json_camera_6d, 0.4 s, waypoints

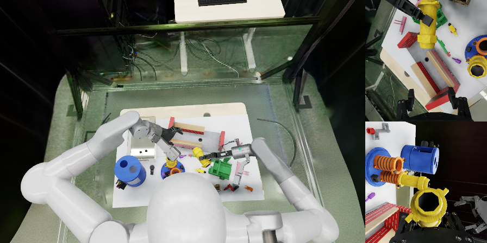R 98 174 1022, -94 22 27, -32 -28 -90, 37. L -32 74 988, 53 24 82, -63 76 18, 60. Camera 1229, -2 -43 -90
{"right": {"position": [0.098, 0.174, 1.022], "rotation": [0.126, 0.934, -0.335, -0.323, -0.280, -0.904], "gripper": 0.037}, "left": {"position": [-0.032, 0.074, 0.988], "rotation": [0.573, 0.611, -0.546, -0.629, 0.755, 0.185], "gripper": 0.060}}

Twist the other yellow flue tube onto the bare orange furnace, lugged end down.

{"right": {"position": [0.090, 0.147, 1.033], "rotation": [0.167, 0.976, 0.136, -0.184, 0.167, -0.969], "gripper": 0.000}, "left": {"position": [-0.030, 0.073, 0.990], "rotation": [0.560, 0.624, -0.544, -0.641, 0.743, 0.193], "gripper": 0.060}}
